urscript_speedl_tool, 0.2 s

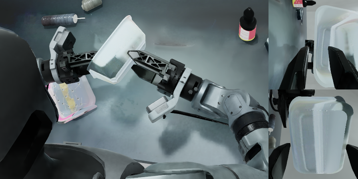R -136 572 295, -86 -23 46, 19 -97 -14, 77. L -208 601 320, 99 2 12, 2 -100 -3, 27. Camera 715, -22 90 37, 97 23 0

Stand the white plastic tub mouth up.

speedl(in_tool([0.000, 0.000, 0.000, 0.00, 0.00, 0.00]), a=5) # right
rq_move(70) # right
speedl(in_tool([0.000, 0.001, 0.023, 0.02, 0.02, 0.03]), a=5) # left
rq_move(174) # left
